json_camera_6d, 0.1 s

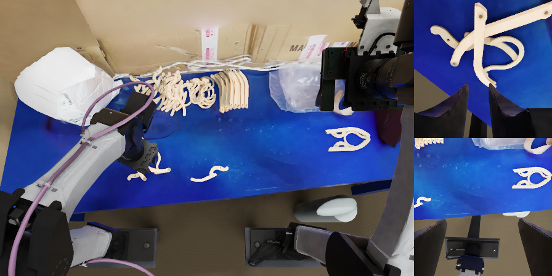R 256 -75 538, -2 -19 98, 100 -3 2, 87. L -158 73 770, -11 31 94, 44 -84 33, 24. Camera 811, 0 -28 -96
{"right": {"position": [0.256, -0.075, 0.538], "rotation": [-0.024, -0.981, -0.194, 0.999, -0.028, 0.018], "gripper": 0.087}, "left": {"position": [-0.158, 0.073, 0.770], "rotation": [-0.890, -0.455, 0.042, 0.442, -0.835, 0.327], "gripper": 0.024}}

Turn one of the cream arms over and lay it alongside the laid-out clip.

{"right": {"position": [0.256, -0.075, 0.538], "rotation": [-0.024, -0.981, -0.194, 0.999, -0.028, 0.018], "gripper": 0.087}, "left": {"position": [-0.162, 0.073, 0.769], "rotation": [-0.891, -0.453, 0.027, 0.437, -0.839, 0.326], "gripper": 0.024}}
